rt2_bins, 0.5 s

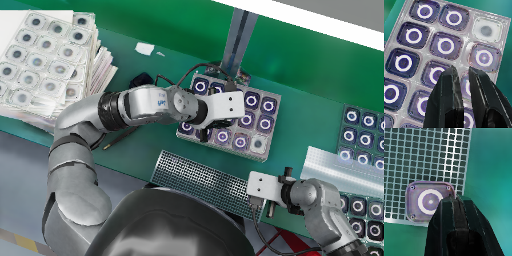R 178 -118 21, -9 41 -91, 98 20 0, 1. L 275 13 108, 31 -60 -74, -89 -46 0, 10. Camera 102 20 720, 20 9 -98, 43 -90 0

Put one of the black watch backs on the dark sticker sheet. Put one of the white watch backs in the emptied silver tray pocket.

0 128 128 127 128 128 127 204 124 150 135 123 126 143 228
